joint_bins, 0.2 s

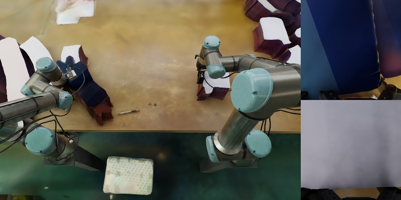R joints 96 -79 125 -136 -90 -77, 436 -289 49, 0 0 -100, -99 12 0, 87. L joints 64 -101 148 -138 -90 -147, 317 464 43, 0 0 -100, -85 -52 0, 88. Camera -194 -20 1095, 41 2 -91, 1 -100 -1

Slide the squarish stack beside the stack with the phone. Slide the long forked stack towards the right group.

124 126 131 127 128 124 254 133 133 124 127 128 132 255
